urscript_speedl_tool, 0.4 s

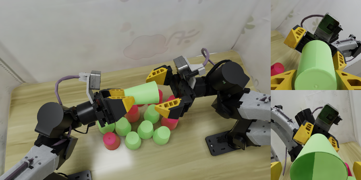R 51 469 187, -98 -12 -18, -21 29 93, 89. L -17 468 175, 94 -10 34, 14 -78 -61, 45. Camera 713, 0 92 38, 100 0 0

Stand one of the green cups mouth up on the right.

speedl(in_tool([0.001, -0.001, 0.001, 0.00, 0.00, 0.00]), a=5) # right
rq_move(15) # right
speedl(in_tool([0.000, 0.000, 0.000, 0.00, 0.00, 0.00]), a=5) # left
rq_move(160) # left
